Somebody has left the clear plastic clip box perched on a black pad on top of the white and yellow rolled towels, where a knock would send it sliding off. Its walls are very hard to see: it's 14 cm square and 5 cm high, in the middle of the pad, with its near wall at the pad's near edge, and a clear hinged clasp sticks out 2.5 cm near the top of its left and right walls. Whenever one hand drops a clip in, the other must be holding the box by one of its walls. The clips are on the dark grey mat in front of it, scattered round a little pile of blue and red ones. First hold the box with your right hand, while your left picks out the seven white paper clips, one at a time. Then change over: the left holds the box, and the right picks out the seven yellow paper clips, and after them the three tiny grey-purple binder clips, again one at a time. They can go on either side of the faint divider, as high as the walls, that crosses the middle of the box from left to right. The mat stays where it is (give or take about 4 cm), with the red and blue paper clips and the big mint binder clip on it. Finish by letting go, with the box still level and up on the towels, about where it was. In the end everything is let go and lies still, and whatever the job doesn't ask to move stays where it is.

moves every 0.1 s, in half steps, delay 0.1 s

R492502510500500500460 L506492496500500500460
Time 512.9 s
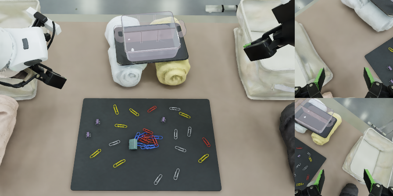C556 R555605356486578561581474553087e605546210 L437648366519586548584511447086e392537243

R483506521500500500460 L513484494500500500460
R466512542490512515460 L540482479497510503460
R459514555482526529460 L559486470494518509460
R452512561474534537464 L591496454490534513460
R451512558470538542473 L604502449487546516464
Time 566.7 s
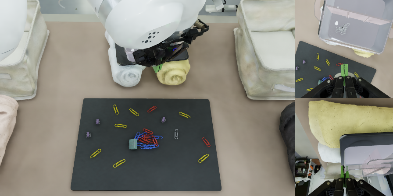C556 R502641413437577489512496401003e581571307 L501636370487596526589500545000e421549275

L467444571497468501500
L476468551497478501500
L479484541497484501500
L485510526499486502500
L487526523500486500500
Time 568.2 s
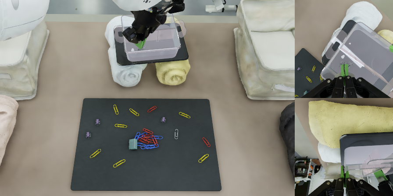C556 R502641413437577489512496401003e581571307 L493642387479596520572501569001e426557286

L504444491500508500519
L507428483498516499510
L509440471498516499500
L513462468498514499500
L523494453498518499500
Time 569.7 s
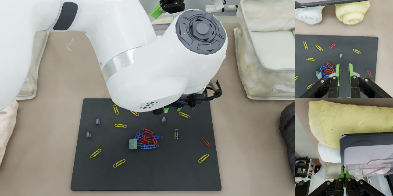C556 R502641413437577489512496401003e581571307 L514652340499595532600501502021e419545266

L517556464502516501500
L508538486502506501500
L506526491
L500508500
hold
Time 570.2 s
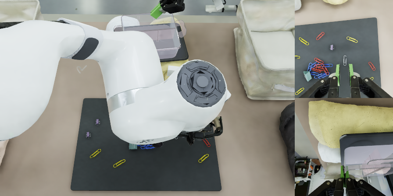C556 R502641413437577489512496401003e581571307 L517664333502594533600501492021e422546267

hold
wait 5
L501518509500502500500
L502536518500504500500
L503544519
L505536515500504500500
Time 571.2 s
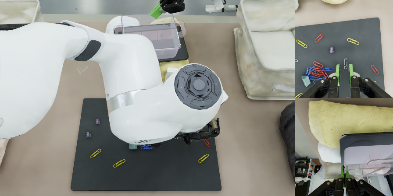C556 R502641413437577489512496401003e581571307 L517670336502594533600501490021e424547269

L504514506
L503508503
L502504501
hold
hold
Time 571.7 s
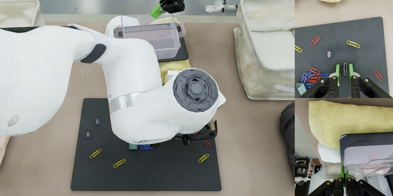C556 R502641413437577489512496401003e581571307 L517672337502594533599501489021e425549271

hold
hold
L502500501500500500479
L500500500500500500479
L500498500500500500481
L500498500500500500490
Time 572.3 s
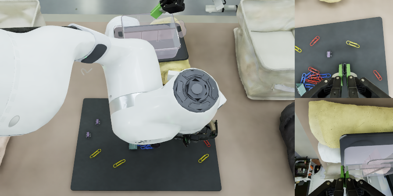C556 R502641413437577489512496401003e581571307 L517671337502594533599501489006e425549271

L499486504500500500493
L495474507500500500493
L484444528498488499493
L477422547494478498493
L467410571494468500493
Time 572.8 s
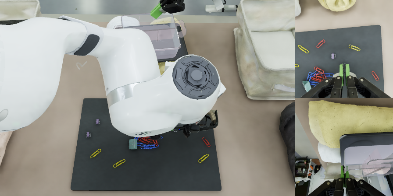C556 R502641413437577489512496401003e581571307 L515661343501594533600500498006e423548270

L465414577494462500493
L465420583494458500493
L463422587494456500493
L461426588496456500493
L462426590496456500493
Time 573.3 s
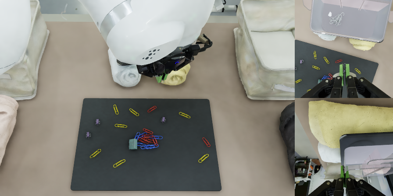C556 R502641413437577489512496401003e581571307 L505641363491596528594499533006e421548272

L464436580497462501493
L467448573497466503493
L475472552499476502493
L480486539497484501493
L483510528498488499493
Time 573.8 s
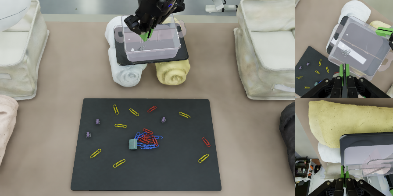C556 R502641413437577489512496401003e581571307 L496628382481596523579501561006e425553281

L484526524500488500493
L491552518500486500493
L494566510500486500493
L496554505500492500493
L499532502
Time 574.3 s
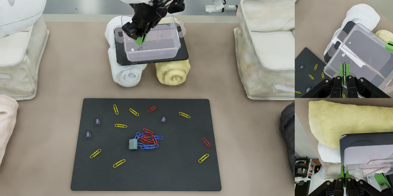C556 R502641413437577489512496401003e581571307 L493639386479596520572502569006e426557285

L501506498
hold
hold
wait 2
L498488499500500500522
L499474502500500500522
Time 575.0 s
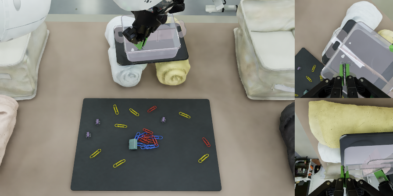C556 R502641413437577489512496401003e581571307 L493641386479596520572501569006e426556285

L500450504500488485521
L502434507499478470513
L496434522495470457500
L497442529492464454500
L502466544490464455500
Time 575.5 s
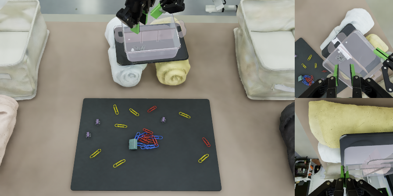C556 R502641413437577489512496401003e581571307 L493627390498598517556487582028e421553284

L503478553490466455500
L502494559485466455500
L501504563482464454500
L503516557479468455500
L503522551480470458500
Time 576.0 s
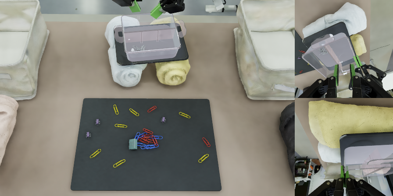C556 R502641413437577489512496401003e581571307 L492624404533594510518483597028e415555290

L505542536478472459500
L506554528476472458500
L505560515479478466500
L503554508485486477500
L506534500494494489500
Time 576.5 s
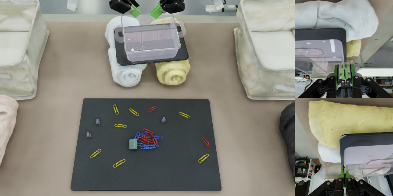C556 R502641413437577489512496401003e581571307 L491637412561579505490502599028e411560298

L504522501
L502508501
hold
hold
hold
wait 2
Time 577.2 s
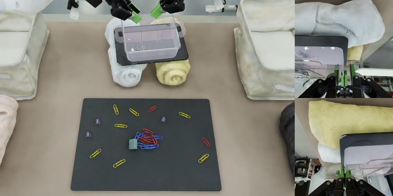C556 R502641413437577489512496401003e581571307 L492641412563578504488504599028e411562300

hold
hold
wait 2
R498486499500498500518 L501500498500500500472
R498470499502498501518 L501500496500500500472
R497428492517486496516 L501500496500500500474
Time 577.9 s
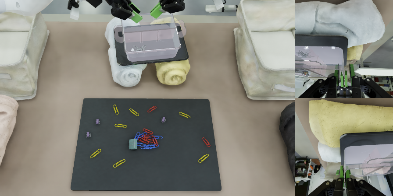C556 R502639413437577489513497401009e581570306 L492641412563577504488504599021e411562300

R498404484532474491507 L499500497500500500484
R486404460535468488500 L498500499500500500493
R484430444536466486500
R475480423539460483500
R470504408542458482500
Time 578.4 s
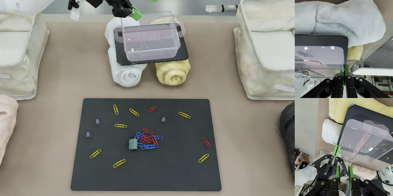C556 R499618404446584497540522411021e581559295 L492641412563577504489504599003e411562300

R467532403542456480500
R473540410543454478500
R474550414539450477500
R470552417537450476500
R471556422536450474500
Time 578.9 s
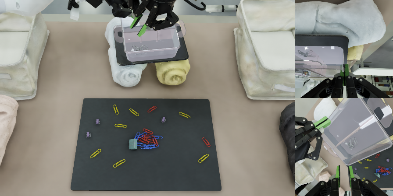C556 R490626380462592510578538451021e580547276 L492641412563577504489504599003e411562300

R473560422537450472500
R470566424533450470500
R471572426532450469500
R469582432528450468500
R467590437526450467500
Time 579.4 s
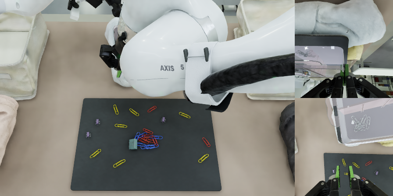C556 R481646357481595526598517510021e577545269 L492641412563577504489504599003e411562300

R473590466519462473500
R480582492514474482500
R493552512506488490500
R492530514
R494508509
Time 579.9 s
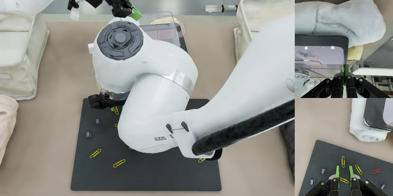C556 R477663352489594532595500532021e570549273 L492641412563577504489504599003e411562300

R499504504
hold
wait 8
R497516507
R495530513
R492536514
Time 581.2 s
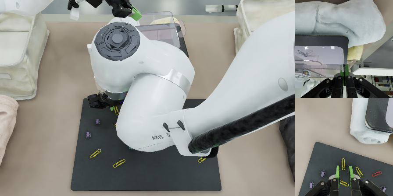C556 R477667354490594532595499532021e569550275 L492641412563577504489504599003e411562300

R494528510
R497516503
R498512499
R498508499
R500504500
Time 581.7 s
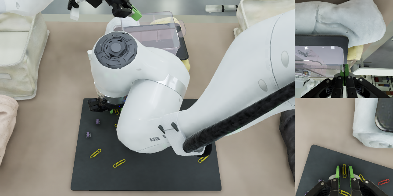C556 R476672355490594532595499532021e566553278 L492641412563577504489504599003e411562300

hold
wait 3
R500502500501498503479
R500500500499498502479
R502500501500500500482
R506500500499500497492
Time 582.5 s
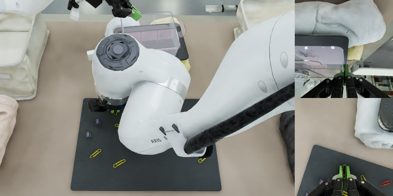C556 R475672355488594532595501532008e566553278 L492641412563577504489504599003e411562300

R502488501500500500493
R502476501500500500493
R507438505500496500493
R508410507500492500493
R520388519497490501493
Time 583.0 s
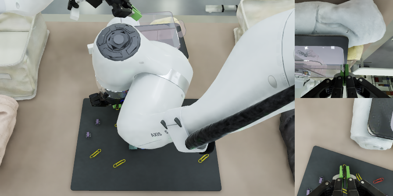C556 R477664357489594533594500534007e569551276 L492641412563577504489504599003e411562300

R528390526497488501493
R536394538497486501493
R541396542498486499493
R549406550498486499493
R555414556499486502493
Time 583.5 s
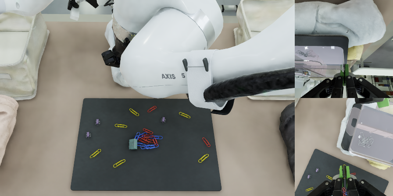C556 R487637367486594531590499544007e578545269 L492641412563577504489504599003e411562300

R564448566499486502493
R569472575499486502493
R558512566499488502493
R543538554499490502493
R520558530500492500493
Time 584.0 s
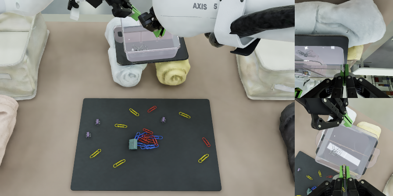C556 R504630384482594528585500553007e583545271 L492641412563577504489504599003e411562300

R510560517501494503493
R500542504
R498524499
R496504500
R496498500
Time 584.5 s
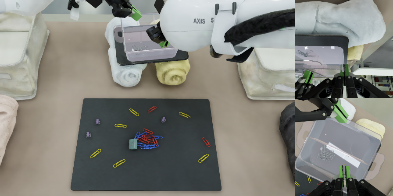C556 R507642388481594528583500556007e582547276 L492641412563577504489504599003e411562300

R496496500
R496496500
R496496500
R496496500
R496496499
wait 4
R501486498500500500514
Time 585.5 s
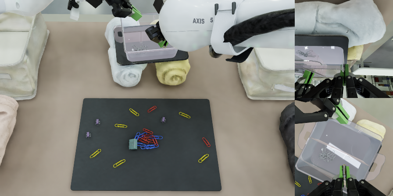C556 R506642388480594528583501556007e582546276 L492641412563577504489504599003e411562300

R500472496500500500514
R495450485500496500514
R491438475498494499505
R480452453498492499500
R471470437499490497500
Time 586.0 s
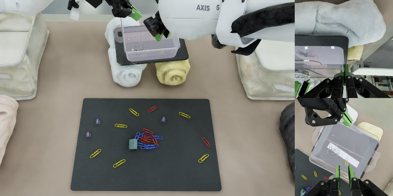C556 R505631384480594527581501559021e583544271 L492641412563577504489504599003e411562300

R460516415500486500500
R462542405500486500500
R466574413502484501500
R468588425502484501500
R472596440501484503500
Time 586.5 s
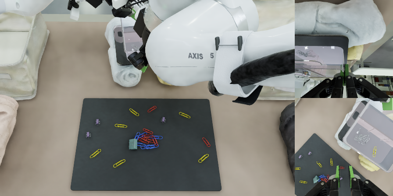C556 R495639362477594524572500569021e584542263 L492641412563577504489504599003e411562300

R474598447501486503500
R481584462502490501500
R486572475502494501500
R494544493
R496530499
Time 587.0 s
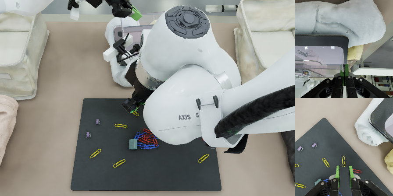C556 R490661351474594522565501576021e580544267 L492641412563577504489504599003e411562300

R497510501
hold
hold
hold
hold
R495518507
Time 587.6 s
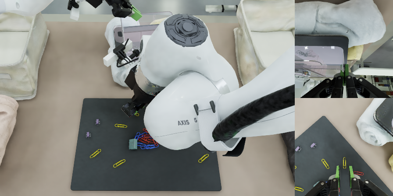C556 R490663350474594522565500576021e579545269 L492641412563577504489504599003e411562300

R489538513
R486544514
R489536511
R497514503
R500508500
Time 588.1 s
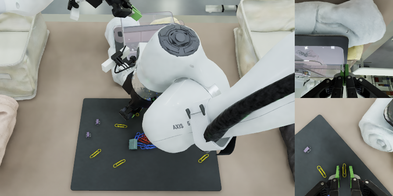C556 R488671352474594522565500576021e576547274 L492641412563577504489504599003e411562300

R499504502
hold
hold
hold
R500500500500500500479
R500500500500500500479
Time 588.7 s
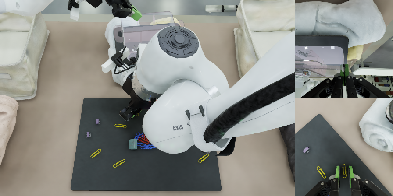C556 R488672352474594522565500576020e576548274 L492641412563577504489504599003e411562300

R500500500500500500482
R502500501500500500492
R501486503500500500493
R503474503500500500493
R511436511498498499493
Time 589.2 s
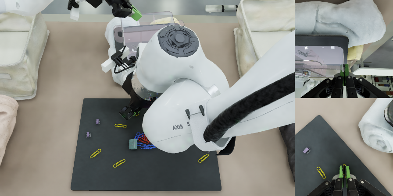C556 R488671353474594522565500576007e576547274 L492641412563577504489504599003e411562300

R519410516
R531388532498494499493
R535390536498492499493
R537396547498494499493
R539398552498494499493
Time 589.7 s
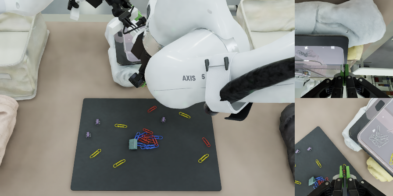C556 R494646362473594522562500578007e583543266 L492641412563577504489504599003e411562300

R539412565498492499493
R540426574497492501493
R531458573
R524484565497496501493
R514514546
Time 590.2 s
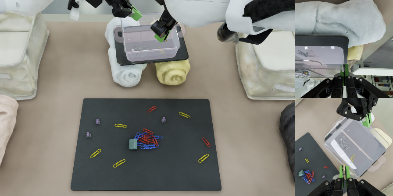C556 R505628382473594520559500581007e585544270 L492641412563577504489504599003e411562300

R513530537500496500493
R506552522
R502564516501496503493
R500552504
R500530500
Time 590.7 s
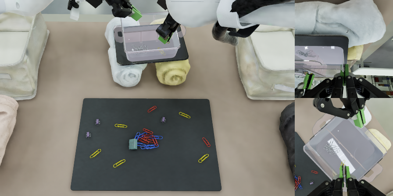C556 R508642388472594519557500582007e583547277 L492641412563577504489504599003e411562300

R498504495
R497498497
R497496497
R497498497
R497498497
R497498497
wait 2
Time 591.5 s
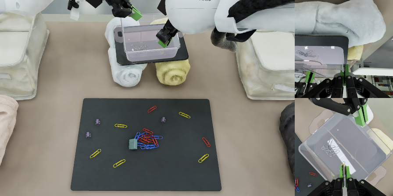C556 R507642388471594519557500582007e583547278 L492641412563577504489504599003e411562300

hold
hold
R503484499498500499514
R501468498500500500514
R504438491500498500513
R506422485500498500505
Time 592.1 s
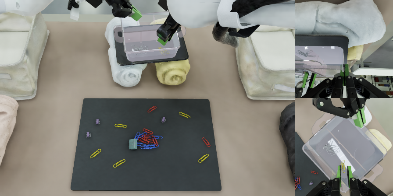C556 R508637388471594519556500583019e584546276 L492641412563577504489504599003e411562300

R513434477
R517456474498498499500
R522494461
R526506452500496500500
R533536429
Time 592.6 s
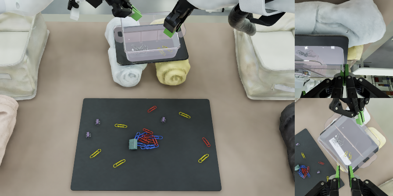C556 R512626380471594518555501584021e587542267 L492641412563577504489504599003e411562300

R535560417500494500500
R537584412500494500500
R533588416502494501500
R528592423502494501500
R524594428
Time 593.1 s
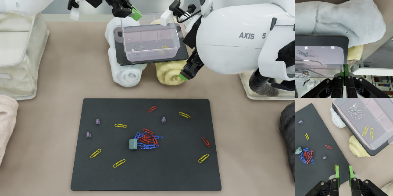C556 R521644359471594516550501587021e591539253 L492641412563577504489504599003e411562300

R517582451502496501500
R511572466
R503548486
R500532496
R497510503
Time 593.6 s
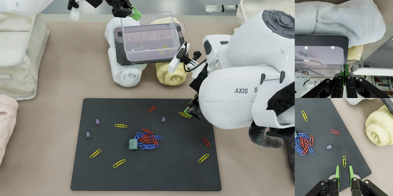C556 R525663349470594516548500588021e590539252 L492641412563577504489504599003e411562300

R496502500
hold
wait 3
R490518504
R483538510499498502500
R483544510
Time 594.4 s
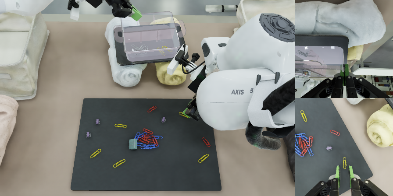C556 R524665349470594516548500588021e589539255 L492641412563577504489504599003e411562300

R489534511
R495514502
R496508500
hold
hold
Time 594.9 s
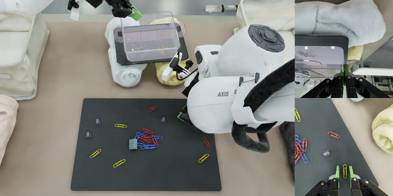C556 R522672350469594516547501588021e587541262 L492641412563577504489504599003e411562300

hold
hold
R500500500500500500479
R500500500500500500479
R502500501501500498482
R503496499501500498492
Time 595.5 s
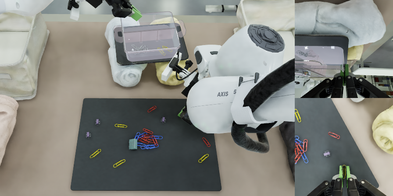C556 R521672350469594516547500588007e587541261 L492641412563577504489504599003e411562300

R503480499500500500493
R501466498500500500493
R496430509498498499493
R493406523498494499493
R487386542498492499493
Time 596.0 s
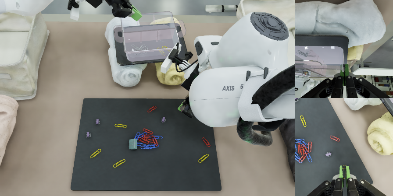C556 R520659353469594516545500589007e588540258 L492641412563577504489504599003e411562300

R485384550499490497493
R479390558499490497493
R479392565498492499493
R477410575496492499493
R472422581497490497493
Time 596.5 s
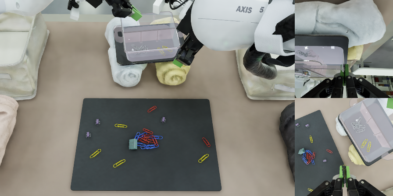C556 R515633367467594513538500592007e589540258 L492641412563577504489504599003e411562300

R472456575499492497493
R478480567498494499493
R485518548501496498493
R488536541501496498493
R493560523501496498493
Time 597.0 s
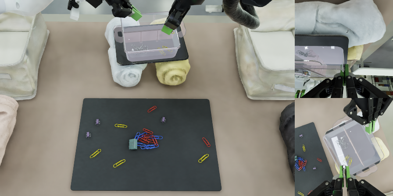C556 R508628384467594511532501595007e585545274 L492641412563577504489504599003e411562300

R496568516500496500493
R500552506
R500530500
R501504496
R502496494
